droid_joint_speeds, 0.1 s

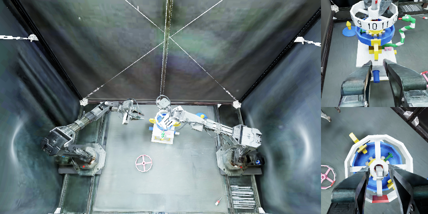R joints -18 8 -13 -14 68 30, 190 -14 276, 35 35 -87, 70 -71 0, 29. L joints 58 -10 34 -77 58 104, 210 122 249, -12 -92 -38, -99 13 2, 17. Camera -230 48 1236, 46 -3 -89, 0 -100 3

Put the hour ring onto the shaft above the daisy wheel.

[-0.01, 0.01, 0.00, 0.01, 0.00, -0.01, 0.75, 0.00, 0.00, 0.00, 0.00, 0.00, 0.00, 0.74]
